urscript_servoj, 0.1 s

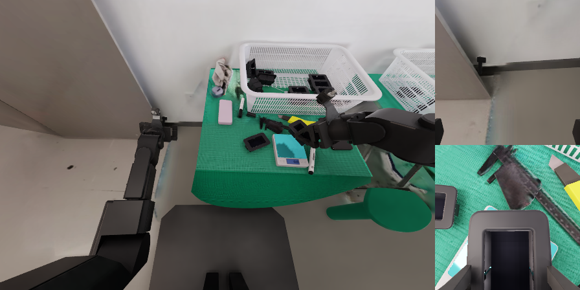R joints -68 71 98 -127 -80 -30 33, 470 -250 97, 48 30 -83, 47 -88 -5, 50. L joints 6 -9 1 87 -1 -1 -35, 607 276 -49, 84 10 -54, 1 -99 -17, 99. Torso joints 200. Base. Camera 218 27 460, 50 0 -87, 0 -100 0
servoj([-1.1851, 1.2410, 1.7152, -2.2219, -1.3934, -0.5184, 0.5749]) # right
rq_move(129) # right
servoj([0.0982, -0.1494, 0.0122, 1.5148, -0.0177, -0.0175, -0.6192]) # left
rq_move(2) # left
set_torso([0.200])
set_base([0.000, 0.000, 0.0000])

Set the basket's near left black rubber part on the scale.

servoj([-1.1519, 1.2235, 1.7337, -2.2070, -1.3775, -0.5353, 0.5431]) # right
rq_move(137) # right
